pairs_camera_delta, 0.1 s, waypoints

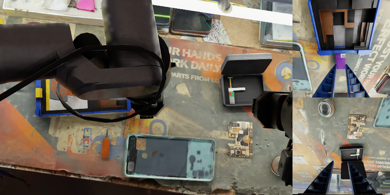R 223 6 713, 1 -7 100, -100 -3 0, 33. L 15 -13 784, 8 19 98, -6 -98 20, 20. Camera 789, 0 -19 -98

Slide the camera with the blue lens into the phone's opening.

R: position x=+0 y=+0 z=-1 rotation rx=+0.2 ry=-0.3 rz=+0.2 grip=+1 | L: position x=-5 y=+1 z=+1 rotation rx=+0.0 ry=-0.1 rz=+0.7 grip=-12
